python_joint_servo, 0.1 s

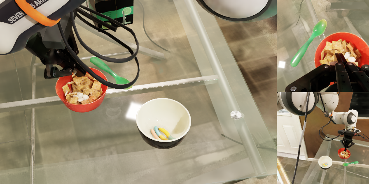R joints -3 44 -6 -81 -14 102 -4, 598 -159 87, -43 -26 -86, -11 97 -24, 2. Camera 279 406 721, 21 -64 -74, -95 -31 0
arm.servo_j([-0.049, 0.770, -0.112, -1.421, -0.248, 1.786, -0.075])
arm.gripper.move(0.002)

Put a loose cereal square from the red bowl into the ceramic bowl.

arm.servo_j([-0.049, 0.775, -0.113, -1.418, -0.250, 1.793, -0.072])
